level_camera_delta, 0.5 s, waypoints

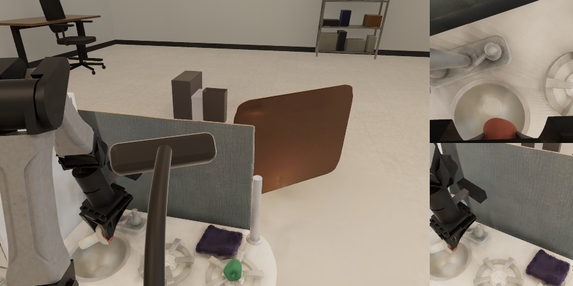R -277 539 570, 12 96 25, 86 2 -50, 35. Camera 616, 0 45 89, 100 0 0

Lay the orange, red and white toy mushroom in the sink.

R483568509501537508494
